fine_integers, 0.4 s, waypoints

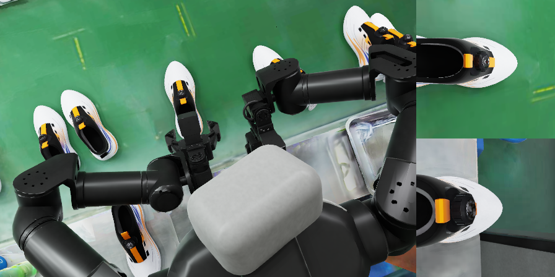R 124 -139 91, -71 1 -70, 3 100 -1, 61. L 343 27 122, 64 -7 -77, -10 -99 1, 92. Camera 143 44 1113, 14 -5 -99, -34 -94 0
12448,-13945,9085,-378,-23512,-25,6089,34299,2670,12224,29067,-1401,10563,9240

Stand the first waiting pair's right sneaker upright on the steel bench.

12132,-13743,8853,-358,-23434,-43,2011,34308,2613,12208,29072,-1376,10548,9234
